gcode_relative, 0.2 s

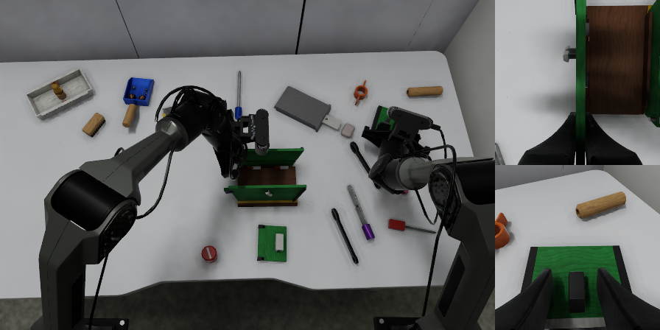R 461 -343 33, 80 -33 -49, -38 -92 0, 40. L 374 26 62, 0 -25 -97, -100 0 0, 6. Camera 9 2 853, 40 0 -92, -1 -100 -1

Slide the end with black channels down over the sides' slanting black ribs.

T1 G91 G1 X0.0 Y0.0 Z0.0 A0.0 B0.0 C0.0 S40.0
T2 G91 G1 X0.0 Y0.0 Z0.0 A0.0 B0.0 C0.0 S0.0
